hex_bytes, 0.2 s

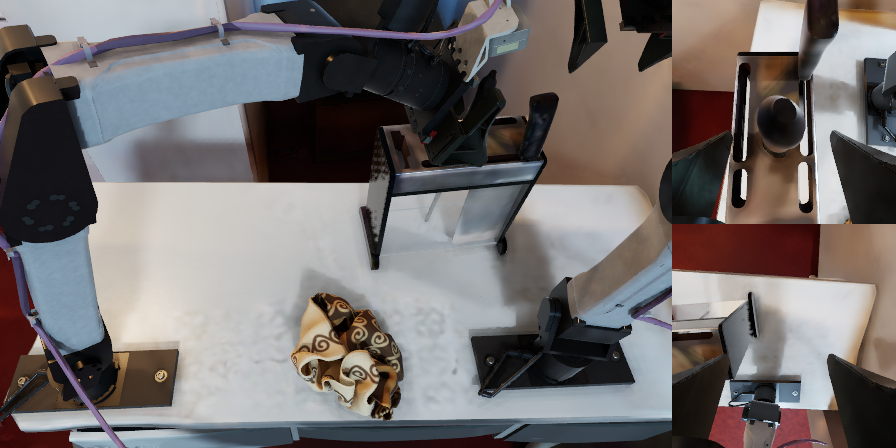R 343 351 494, -3 90 44, 100 -1 7, 87. L 176 410 427, 88 46 12, 14 0 -99, 87. Camera 653, 2 82 57, 100 -3 0

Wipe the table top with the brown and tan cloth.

800800800800800800000800800800800800800000
